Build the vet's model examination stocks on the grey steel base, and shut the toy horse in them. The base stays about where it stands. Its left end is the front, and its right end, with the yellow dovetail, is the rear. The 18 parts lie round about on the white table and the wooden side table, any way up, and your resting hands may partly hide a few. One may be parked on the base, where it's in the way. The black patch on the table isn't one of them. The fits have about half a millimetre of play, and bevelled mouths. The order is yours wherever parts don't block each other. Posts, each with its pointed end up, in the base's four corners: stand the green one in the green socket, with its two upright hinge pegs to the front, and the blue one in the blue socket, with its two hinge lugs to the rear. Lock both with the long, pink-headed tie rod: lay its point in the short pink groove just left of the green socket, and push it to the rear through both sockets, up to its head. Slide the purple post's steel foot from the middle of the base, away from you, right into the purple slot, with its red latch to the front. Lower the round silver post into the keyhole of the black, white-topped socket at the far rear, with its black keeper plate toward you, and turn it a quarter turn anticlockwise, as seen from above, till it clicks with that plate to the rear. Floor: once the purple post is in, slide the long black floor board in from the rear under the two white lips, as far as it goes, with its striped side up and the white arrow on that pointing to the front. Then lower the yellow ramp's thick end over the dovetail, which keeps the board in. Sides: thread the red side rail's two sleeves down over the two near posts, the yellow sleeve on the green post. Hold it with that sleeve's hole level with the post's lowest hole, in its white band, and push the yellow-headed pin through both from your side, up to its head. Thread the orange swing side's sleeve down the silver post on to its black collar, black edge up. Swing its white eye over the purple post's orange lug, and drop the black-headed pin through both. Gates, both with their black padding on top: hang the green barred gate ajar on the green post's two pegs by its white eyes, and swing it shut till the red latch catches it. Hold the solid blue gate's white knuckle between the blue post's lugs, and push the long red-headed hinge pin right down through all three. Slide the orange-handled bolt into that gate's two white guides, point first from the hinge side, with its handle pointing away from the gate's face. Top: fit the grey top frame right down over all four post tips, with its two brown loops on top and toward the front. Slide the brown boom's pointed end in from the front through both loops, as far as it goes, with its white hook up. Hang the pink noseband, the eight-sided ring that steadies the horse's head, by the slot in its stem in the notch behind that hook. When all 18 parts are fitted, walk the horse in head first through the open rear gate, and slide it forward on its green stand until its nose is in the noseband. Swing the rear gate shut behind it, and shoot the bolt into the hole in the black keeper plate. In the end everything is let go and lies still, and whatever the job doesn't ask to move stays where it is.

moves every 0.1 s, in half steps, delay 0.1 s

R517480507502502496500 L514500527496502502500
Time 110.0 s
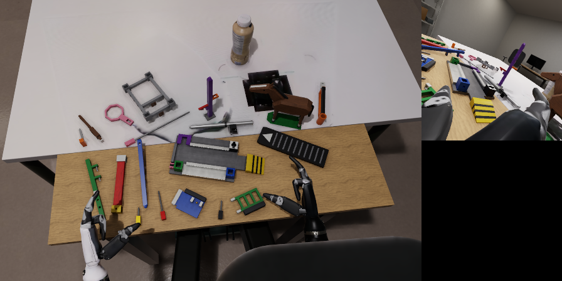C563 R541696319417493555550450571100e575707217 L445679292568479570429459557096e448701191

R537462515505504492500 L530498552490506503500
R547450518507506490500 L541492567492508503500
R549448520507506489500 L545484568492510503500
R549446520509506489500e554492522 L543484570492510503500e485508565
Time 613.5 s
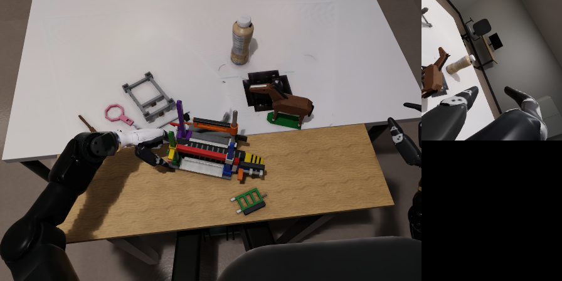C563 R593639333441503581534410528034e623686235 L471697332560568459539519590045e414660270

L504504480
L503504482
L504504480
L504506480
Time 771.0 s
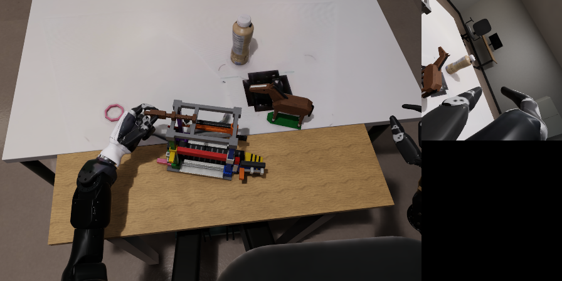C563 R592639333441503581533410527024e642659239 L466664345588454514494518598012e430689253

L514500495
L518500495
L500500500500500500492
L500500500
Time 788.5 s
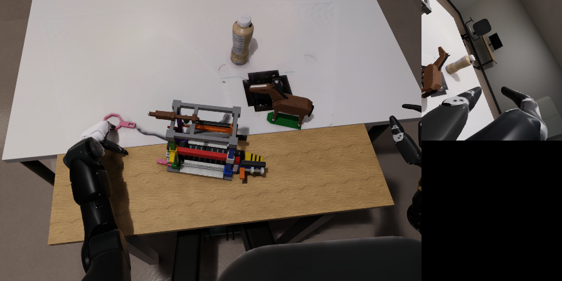C563 R592639333441503581533410527025e642659239 L429715352541590512450512586086e443684267

L506522452e519532467
L505520464e520522479
L508520469
L508520469494500498500
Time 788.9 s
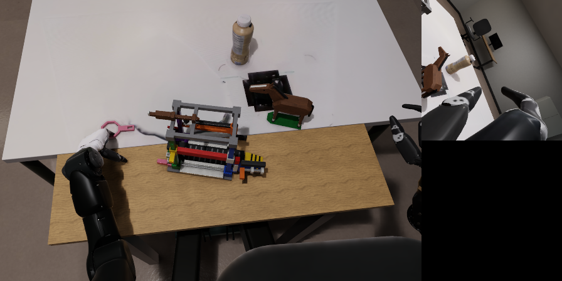C563 R592639333441503581533410527025e642659239 L429715346541590513449511585086e445689263

L506520468
L506518472494500498500
L506518474494500498500
L506522472494500500500
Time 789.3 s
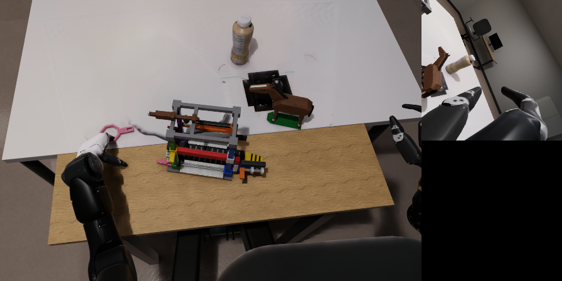C563 R592639333441503581533410527025e642659239 L429715343541590513449511585087e446690260

L506522472494500500500
L506524476492500497500
L506524480492500497500
L505522482492500497500
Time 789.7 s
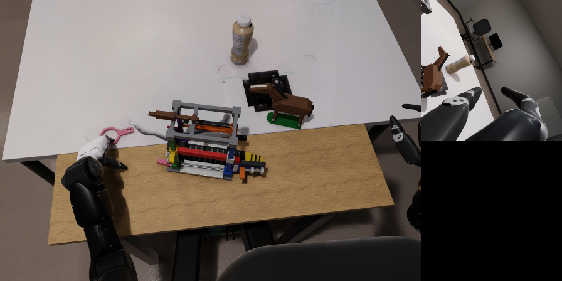C563 R592639333441503581533410527025e642659239 L430715342541590514449510585087e446691259

L505522484492500497500
L505522484492500497500
L500500500500500500500
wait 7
L507472519500506504500
L513444539502512506500
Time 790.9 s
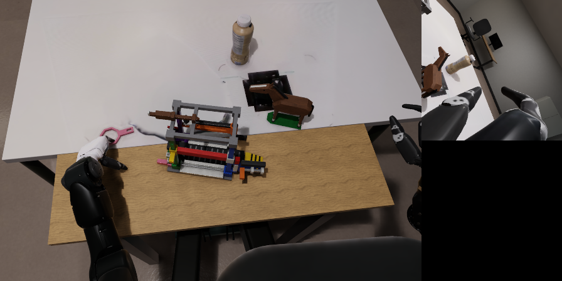C563 R592639333441503581533410527025e642659239 L431714342541591511451512586087e445689262

L518424558505518510500
L517414570509522517500
L495430570506520521460
L481448563504516522460
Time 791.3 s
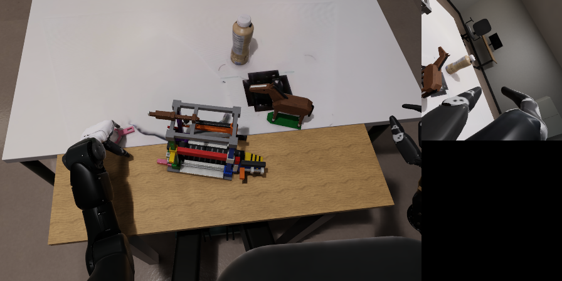C563 R592639333441503581533410527025e642659239 L433704353533594506462507592058e443682269

L476462546505510516471
L484488529503504510489
L490508519503502508500
L495514514502502506500
